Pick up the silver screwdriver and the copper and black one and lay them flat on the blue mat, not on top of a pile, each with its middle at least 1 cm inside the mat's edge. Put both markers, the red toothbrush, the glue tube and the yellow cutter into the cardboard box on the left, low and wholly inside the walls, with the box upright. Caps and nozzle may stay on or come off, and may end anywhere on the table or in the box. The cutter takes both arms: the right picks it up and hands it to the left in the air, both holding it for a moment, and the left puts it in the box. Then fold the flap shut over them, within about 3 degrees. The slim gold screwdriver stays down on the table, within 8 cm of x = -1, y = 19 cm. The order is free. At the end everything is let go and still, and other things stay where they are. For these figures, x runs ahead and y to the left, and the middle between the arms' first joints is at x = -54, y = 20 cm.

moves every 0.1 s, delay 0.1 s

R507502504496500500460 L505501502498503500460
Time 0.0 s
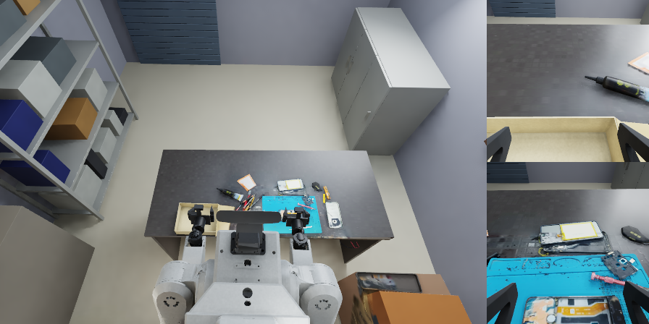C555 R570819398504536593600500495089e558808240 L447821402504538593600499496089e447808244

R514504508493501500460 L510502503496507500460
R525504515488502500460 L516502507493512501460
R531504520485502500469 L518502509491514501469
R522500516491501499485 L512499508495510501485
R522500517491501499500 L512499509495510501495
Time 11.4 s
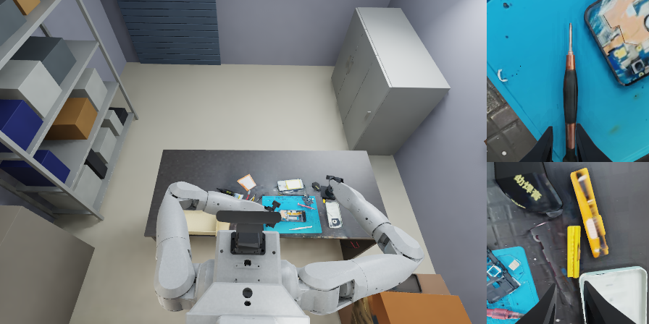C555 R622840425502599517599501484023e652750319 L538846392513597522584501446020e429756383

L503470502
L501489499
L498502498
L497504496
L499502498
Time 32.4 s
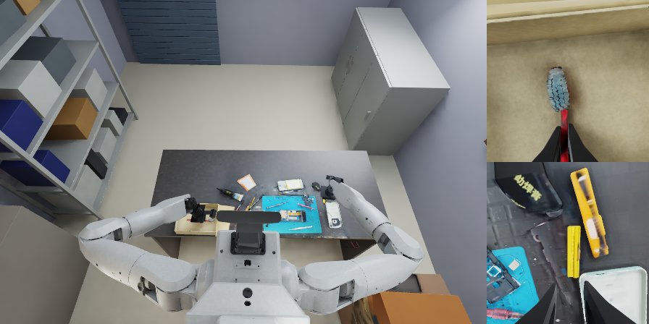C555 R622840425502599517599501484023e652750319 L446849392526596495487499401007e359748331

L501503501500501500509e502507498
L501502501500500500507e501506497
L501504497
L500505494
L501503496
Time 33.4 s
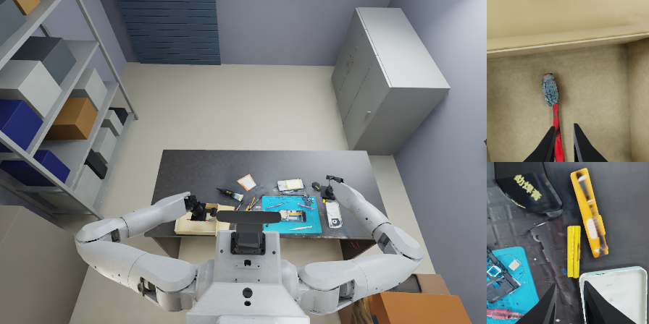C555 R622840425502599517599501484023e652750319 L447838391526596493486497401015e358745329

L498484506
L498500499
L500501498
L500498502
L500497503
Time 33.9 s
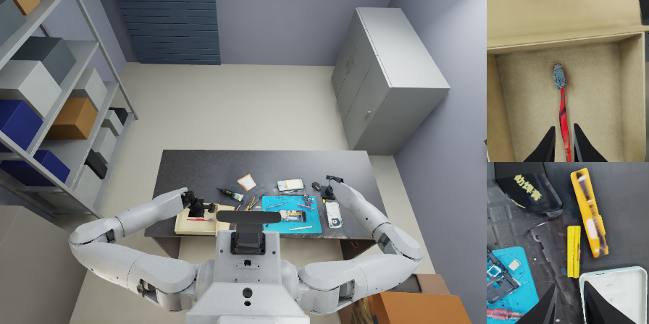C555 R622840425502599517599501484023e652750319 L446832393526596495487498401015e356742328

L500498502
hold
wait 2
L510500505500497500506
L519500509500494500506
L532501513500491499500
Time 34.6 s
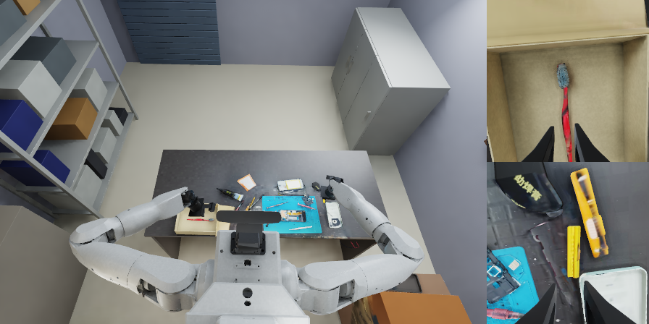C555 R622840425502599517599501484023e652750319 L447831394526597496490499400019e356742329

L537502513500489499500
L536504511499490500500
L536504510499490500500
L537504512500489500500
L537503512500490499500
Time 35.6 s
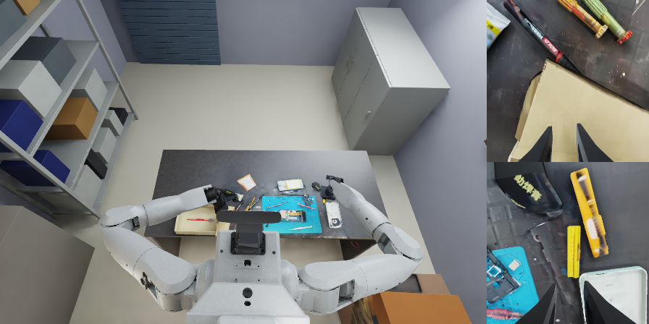C555 R622840425502599517599501484023e652750319 L477834404527596504525497403020e373752350

L550494529501483502500e541479556
L551497526500484502500e544489550
L551497525501485502500e544498541
L548499521501486501500e542507531
L544501514500489500500
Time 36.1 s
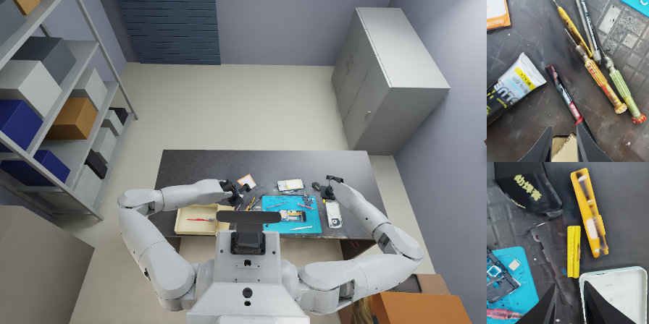C555 R622840425502599517599501484023e652750319 L495832415523597512550500413020e388747367

L539503511499489500500
L535506510499489500500
L535507509499489500500
L533505510499490500500e532506515
L533503507499493499500e530500516
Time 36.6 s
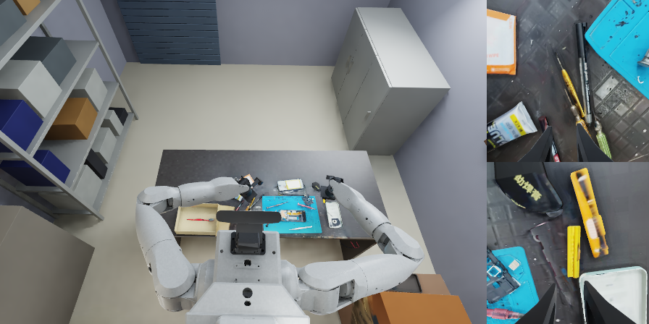C555 R622840425502599517599501484023e652750319 L512833422519597517567500426020e403754374

L526499509500494500500
L514497508501496500500
L507505503
L502512503e505499503
L501515502500498500500e506500502
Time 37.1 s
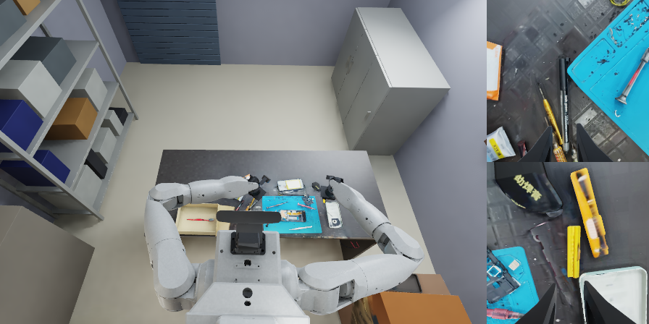C555 R622840425502599517599501484023e652750319 L522834424519597518572499430020e413755379

L503511500
L506505501
L505506501
L503508502
L503510501500499500500
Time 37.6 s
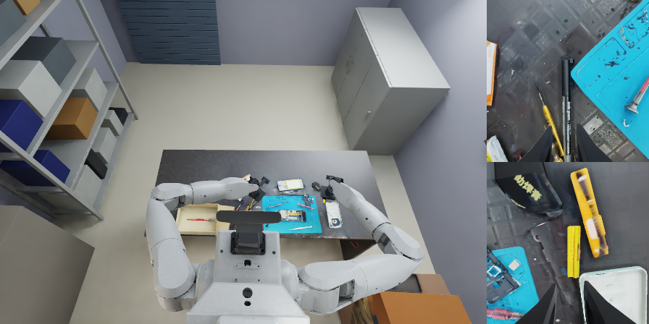C555 R622840425502599517599501484023e652750319 L522838425518597518573499431020e415755379

L503507500
L502503499
L501501499
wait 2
L501508499
L501515499
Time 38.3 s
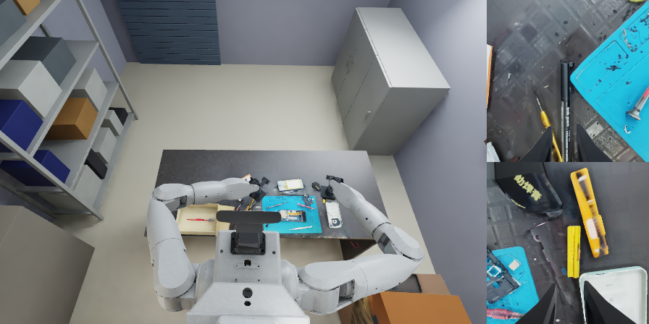C555 R622840425502599517599501484023e652750319 L523840425518597518573499432020e416757379

L501520498
L501521497
L501517498e504515493
L501514499e503515493
L500512497
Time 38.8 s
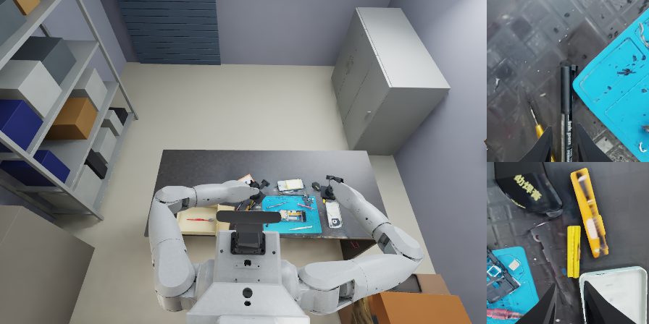C555 R622840425502599517599501484023e652750319 L523848426518596519574499432020e418760377

L500511496
L500507499
L501505500
L501503500
L501503499
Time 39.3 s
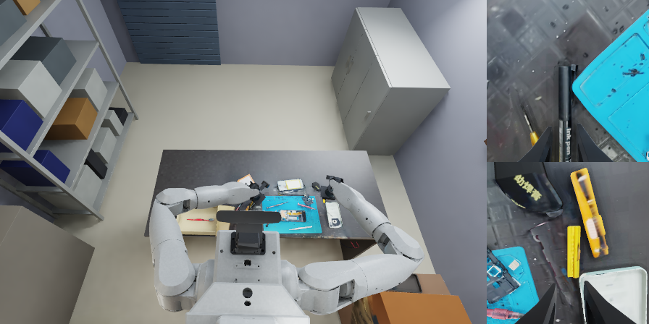C555 R622840425502599517599501484023e652750319 L523851425518597518573499432020e418763376

L501502499e501505497
L500502499
L500504497499500500479
L500502498500500500479
L500502497499500500491
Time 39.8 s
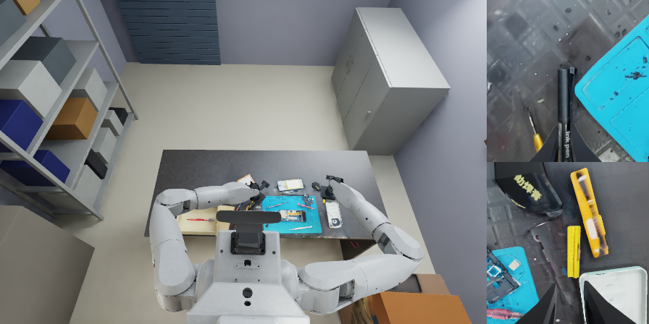C555 R622840425502599517599501484023e652750319 L523851426518596519574500432010e418764376

L500502497499500500491
L500502498499500500491
L500491498
L500481498
L500468501
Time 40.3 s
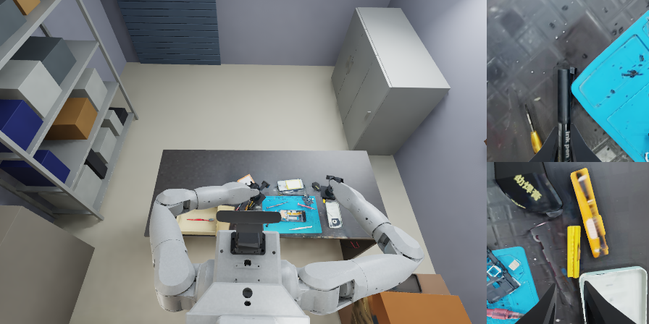C555 R622840425502599517599501484023e652750319 L523850425518597518574499432010e418764376

L501459503
L499470508
L497485510
L497496506
L496500503
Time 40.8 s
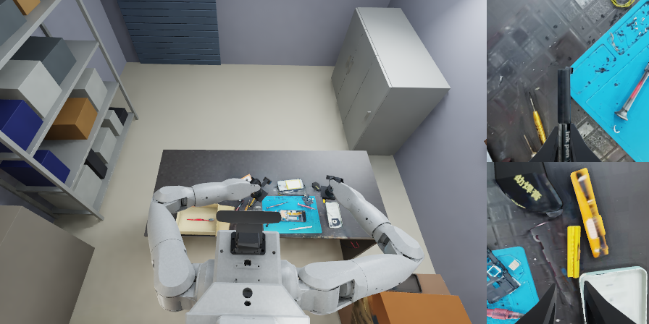C555 R622840425502599517599501484023e652750319 L525839424520597517573497432010e416760377

L497498504
L498497505
L499498503
L499498502
L500498501
hold
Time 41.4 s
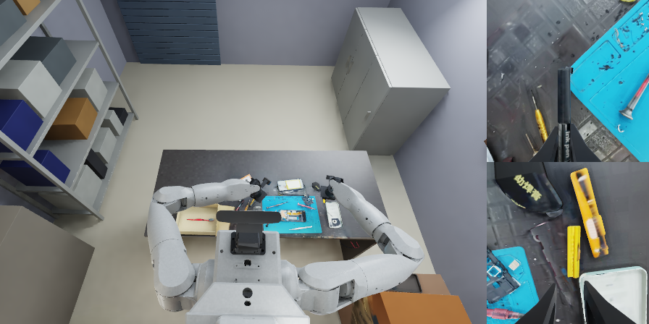C555 R622840425502599517599501484023e652750319 L524840424519597517573498432010e416760377

hold
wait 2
L491485496500502500491
L481471491501505500491
L470474489501507500491
L464486489501508500491e463475493
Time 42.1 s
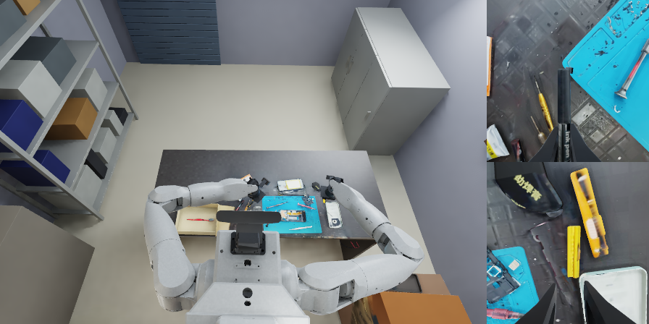C555 R622840425502599517599501484023e652750319 L520833421519597517570499428010e410757376

L462494486500508500491e463478490
L462499482499508500491
L464498484500508500491
L463499485501508501491
L476500489500505500491
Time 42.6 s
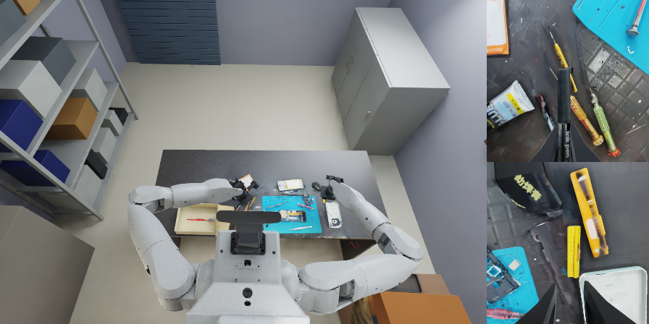C555 R622840425502599517599501484023e652750319 L503830415522596515558499419010e394748371

L477500489500505500491
L473500486500507500491
L468498482500509500491
L475499491500504500491e479499481
L475499493501504500491e479502479
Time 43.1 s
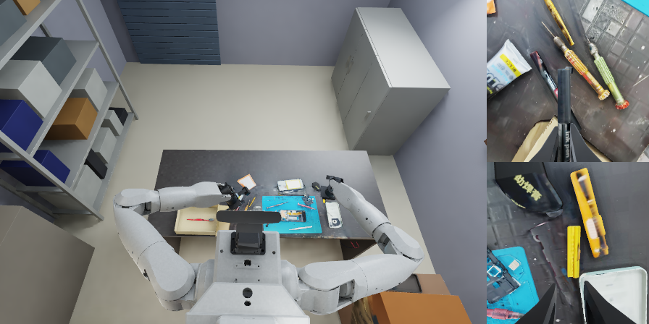C555 R622840425502599517599501484023e652750319 L490831408523597511547499412010e382742364

L473502485500507499491
L467506474497509500491
L474502488499504500491e481500478
L476496495502504500491e481503476
L474498487501507499491
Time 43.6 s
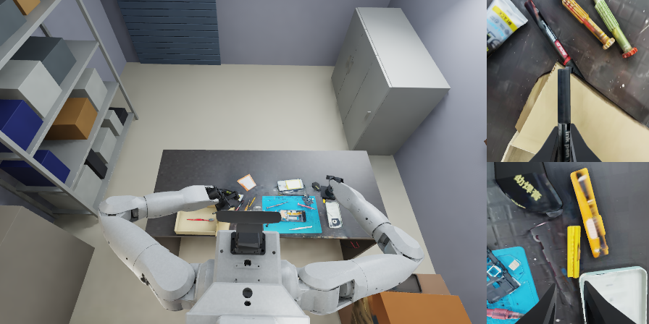C555 R622840425502599517599501484023e652750319 L477830404524597510538500408010e371740354

L467506472497509500491
L474504486498504501491e484502475
L476497496501504500491e484505473
L475497489501507499491e483502470
L466507472498509500491
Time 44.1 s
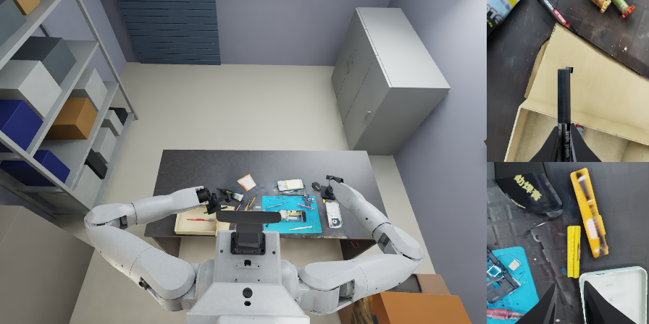C555 R622840425502599517599501484023e652750319 L466828400526596508526502403010e363739344

L472508479497504501491
L476501489500504500491e487500474
L477495491502508499491e487501471
L468501481500510499491
L470510476496503501491
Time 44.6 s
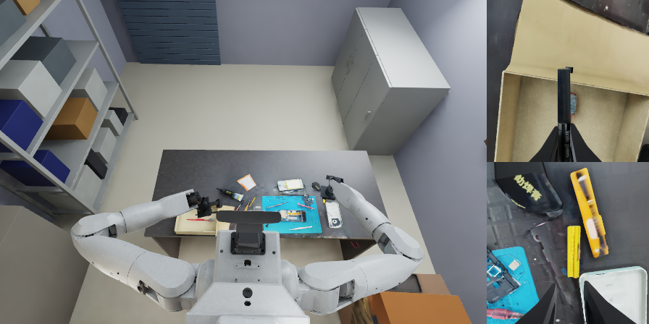C555 R622840425502599517599501484023e652750319 L454828393527596505512502401010e356737332

L473506483498503501491
L475500488501508499491e490499471
L469498484500510499491e489497465
L473504483499506500491e491500470
L475522477497504501491e494503477
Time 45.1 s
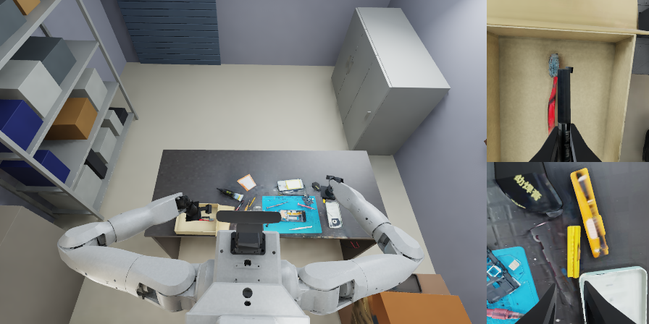C555 R622840425502599517599501484023e652750319 L441829388527596503502502400010e351735321

L481534479497504500491
L487532485498504500491
L494532493
L501534499
L504529499
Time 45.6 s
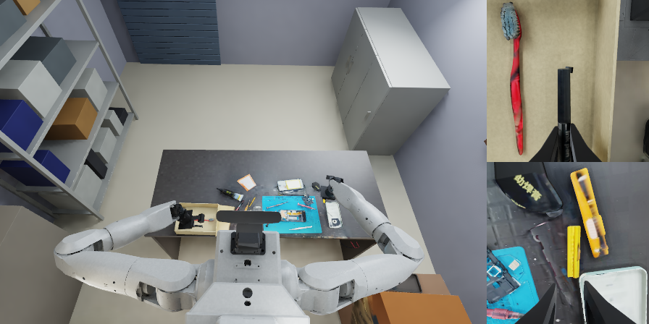C555 R622840425502599517599501484023e652750319 L432842382526597499498500400010e350737315

L504522494e505516500
L503512496e503512497
L501510497
L500510492498500500514
L502506493498501499509
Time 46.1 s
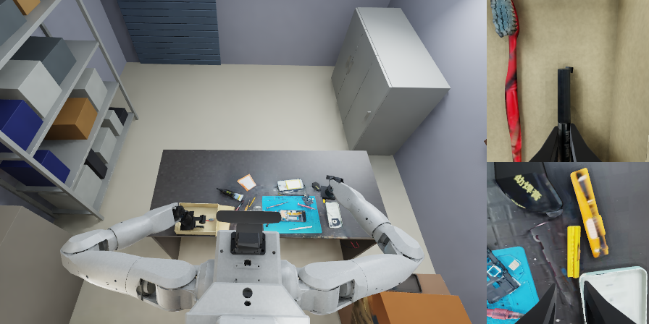C555 R622840425502599517599501484023e652750319 L432849383526597500498501400010e352742316

L502503496499501500507
L501502497
L502502497
L502502498
L501485498
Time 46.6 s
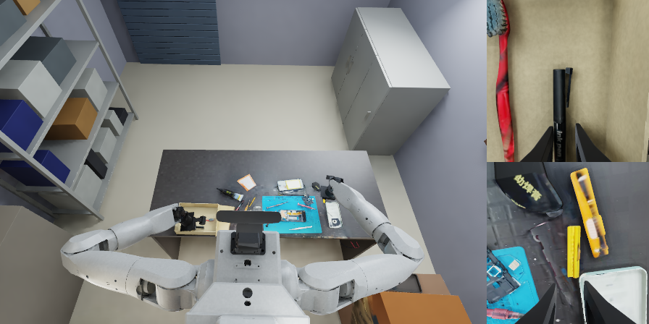C555 R622840425502599517599501484023e652750319 L433849382526596499497500400019e351741316

L501467499
L501450501
L495442507
L495463505
L497487501
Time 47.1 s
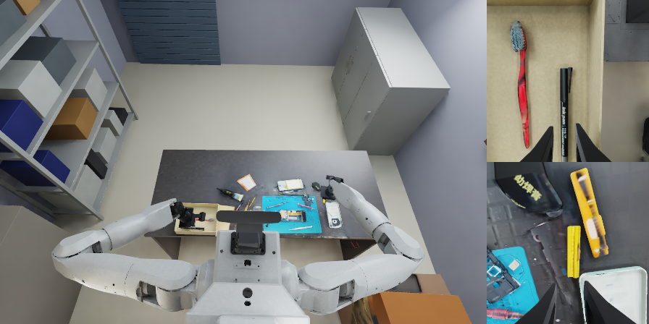C555 R622840425502599517599501484023e652750319 L434832381526596498496499400019e349736313

L497501498
L500502498
hold
hold
hold
L506500508500501500534
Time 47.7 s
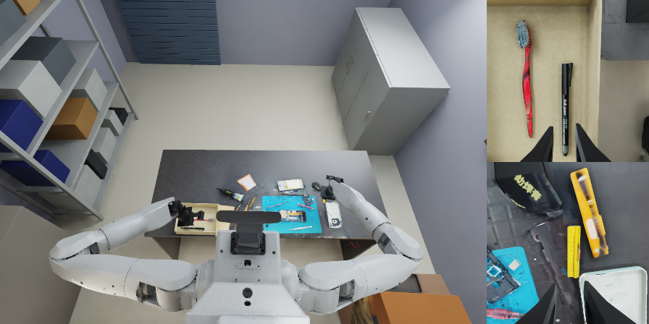C555 R622840425502599517599501484023e652750319 L433831381526597498496499400018e349734312

L513501516500502500534
L521501525500504500521
L526500531501506500500
L525499531501506500500
L525499531501505500500
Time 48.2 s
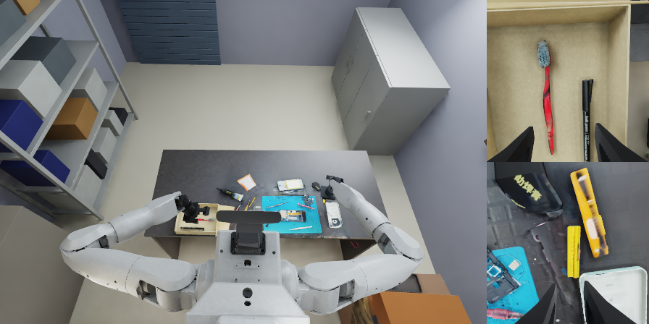C555 R622840425502599517599501484023e652750319 L440832390525597496491498400051e353740322

L524500531501505501500
L524500532501505501500
L526500531501506500500
L526500531501506500500
L524500531501505500500e522516528
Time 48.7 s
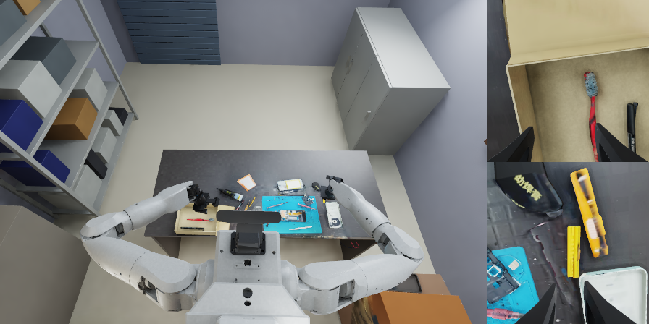C555 R622840425502599517599501484023e652750319 L451832404524597495483499401051e362747337

L525500530501506500500e524516527
L526502529501506500500
L526504525500505501500
L526502528500505501500
L526499532501506500500
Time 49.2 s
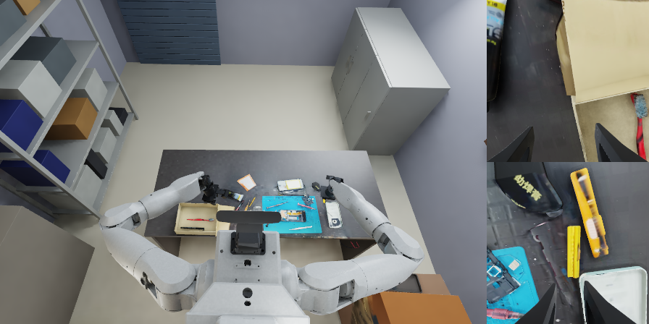C555 R622840425502599517599501484023e652750319 L463834417522597493475499403051e373753350

L525499532501506500500
L525500529501505501500
L523501526501505501500
L521500523501505501500
L516499519500504500500
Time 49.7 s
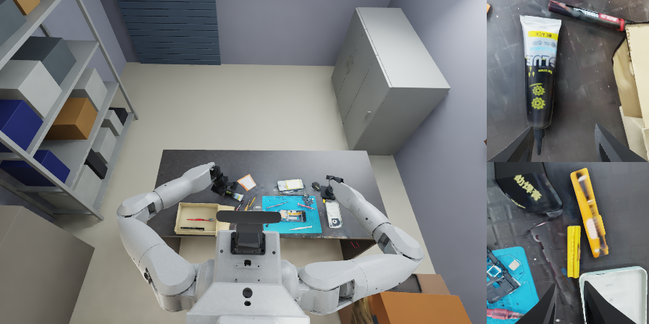C555 R622840425502599517599501484023e652750319 L474834431521597492467500406051e386755362

L509499511
L504505505
L502510503
L500512503
L500512501
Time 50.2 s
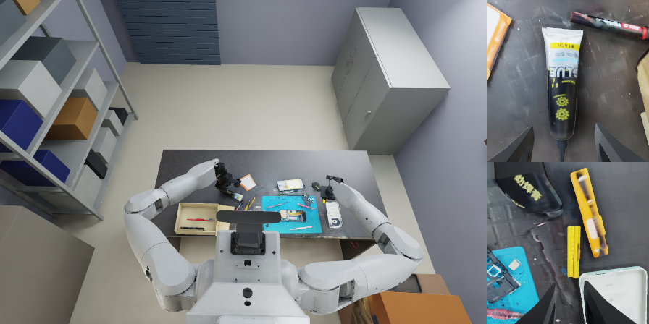C555 R622840425502599517599501484023e652750319 L478835436521597492464500407051e392756366

L503510500e506509499
L503508501501501501500e506509499
L502509500
L502509500
L501506501
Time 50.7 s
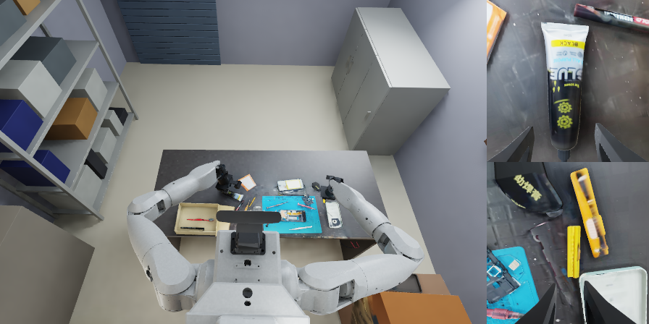C555 R622840425502599517599501484023e652750319 L478840436520598492464500407051e394759365

L500502501
L500500500
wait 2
L498512500
L498523500
L498525498
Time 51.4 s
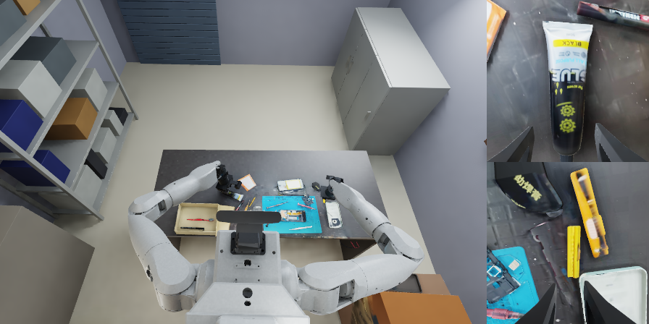C555 R622840425502599517599501484023e652750319 L478842437520598493464501407051e395760365

L500520495
L502512498
L501507501
L501504502
L500504501
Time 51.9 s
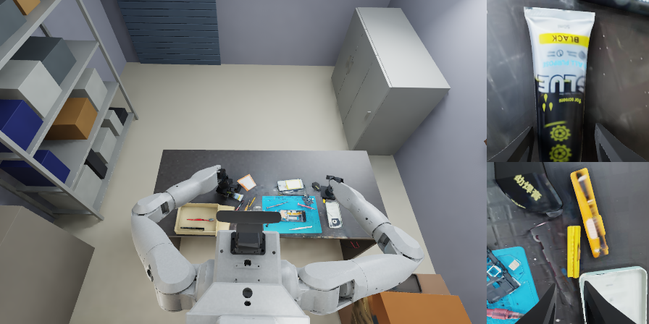C555 R622840425502599517599501484023e652750319 L478850436519598492464499407051e397763365

L501503500
L500502500
L500501500500500500468
L501501500500500500468
L500501499499500500480
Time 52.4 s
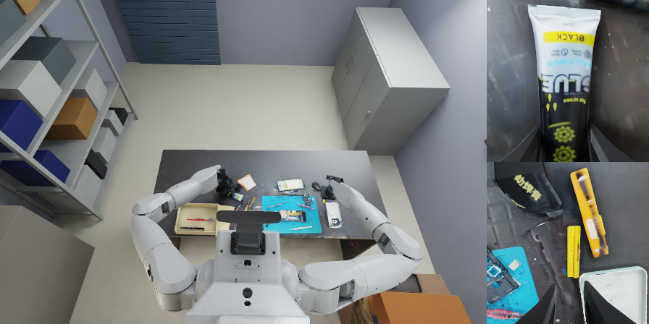C555 R622840425502599517599501484023e652750319 L478851436520598492464500407036e397764365

L500501500499500500486
L500500500500500500486
L500500500500500500487
L500490499
L499480500
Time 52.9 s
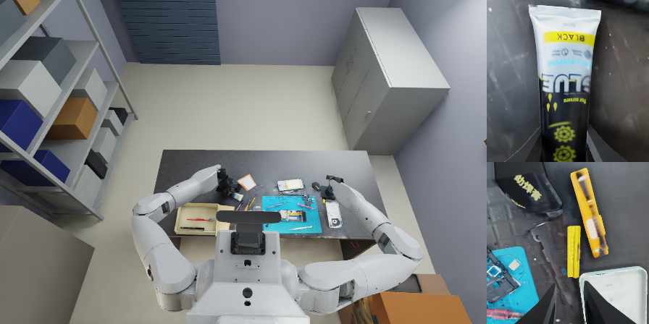C555 R622840425502599517599501484023e652750319 L478851436520598492464499407033e397763365

L500468501
L498459505
L497470507
L498485505e496498498
L499498501
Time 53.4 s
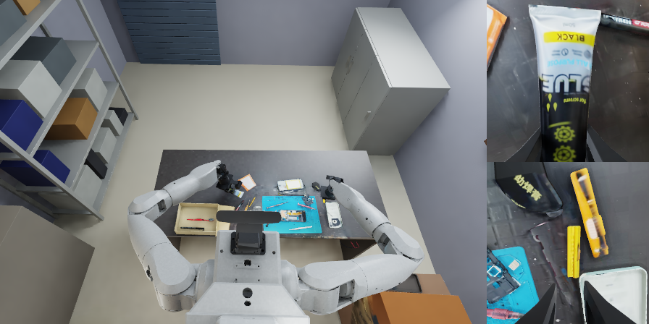C555 R622840425502599517599501484023e652750319 L479838437520598492463500407033e394759366

L499504496
L499503497
hold
L500497502
L500497502
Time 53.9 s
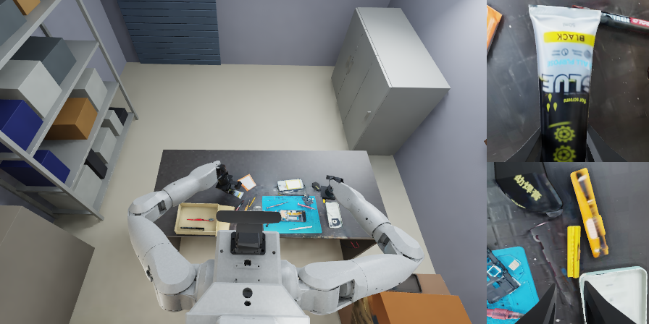C555 R622840425502599517599501484023e652750319 L479840436520598491463499407033e394760365

L500498501
hold
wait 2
L492487493500498500490
L483475486500496500490
L472478480500494500490
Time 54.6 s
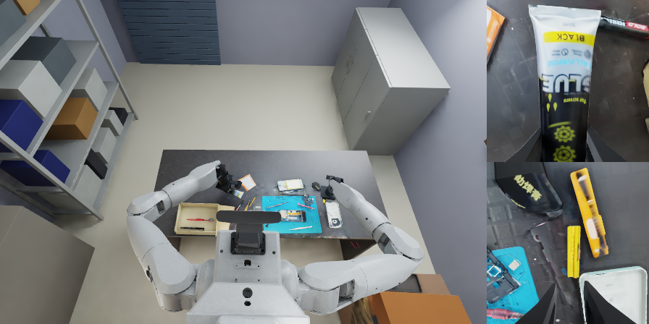C555 R622840425502599517599501484023e652750319 L478836434520598491464499407033e392759364

L465489481501492500490
L466498477500493500490
L468503472499494500490
L469504472499493500490
L470503474499493500490
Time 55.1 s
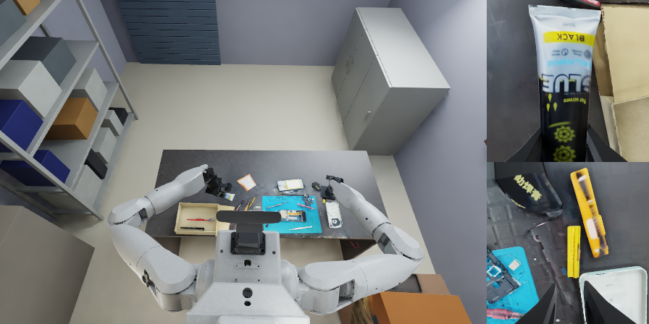C555 R622840425502599517599501484023e652750319 L464831424521598494475500403033e377755353

L468502476499493501490
L468502475500493501490
L470502475500493500490e477496467
L469503474499493500490e478495466
L468506472499493500490
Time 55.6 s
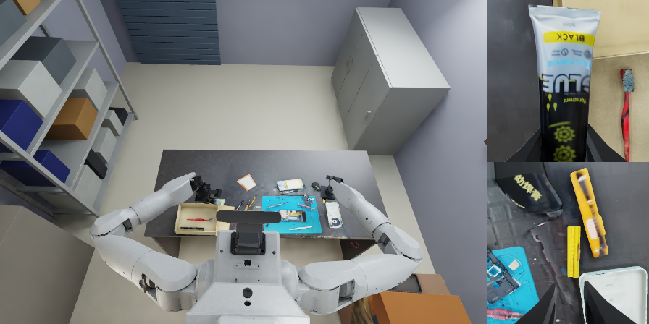C555 R622840425502599517599501484023e652750319 L450830414522598497486500401033e365752339

L469507471499493501490
L475518477499494501490
L481529484499496500490
L488528489499497500490
L496531491
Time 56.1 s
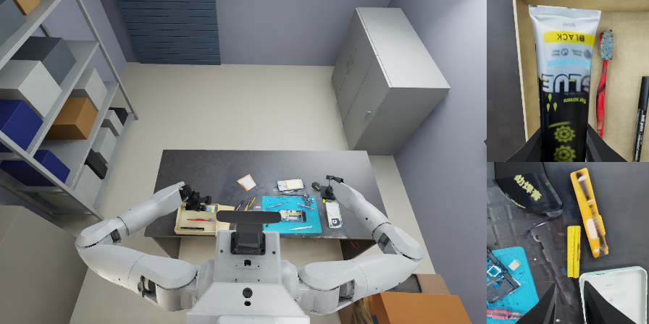C555 R622840425502599517599501484023e652750319 L438837404521598499496500400033e358749328

L499535496
L500529499
L502521498
L502512498
L500509501
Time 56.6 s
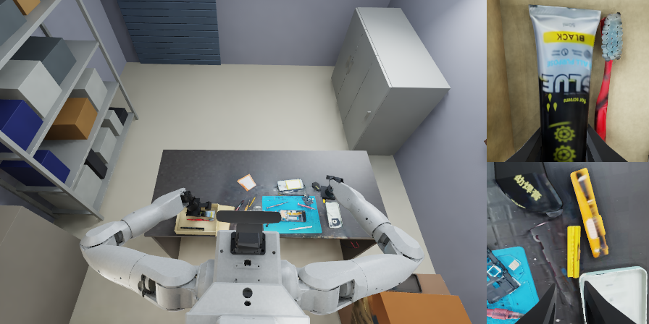C555 R622840425502599517599501484023e652750319 L437848402521598498497498400033e360753327

L500505501501500500514
L500503500501500500509
L500503499500500500507
L499503499
L500502499
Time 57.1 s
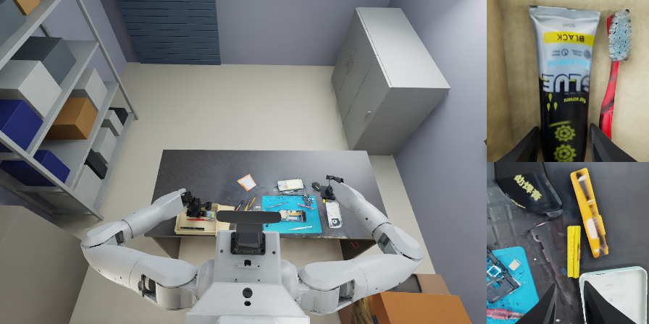C555 R622840425502599517599501484023e652750319 L437850402521598498498499400042e360754327

L500502499
L500485499
L500468500
L501451502e491485493
L495443507e489482492
L495466503
L497491496
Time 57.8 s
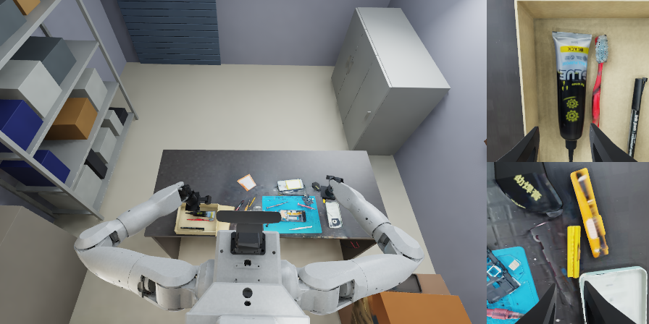C555 R622840425502599517599501484023e652750319 L438831404522597500497501400042e358749326

L497504495
L500503496
hold
hold
hold
L509500504500496500480
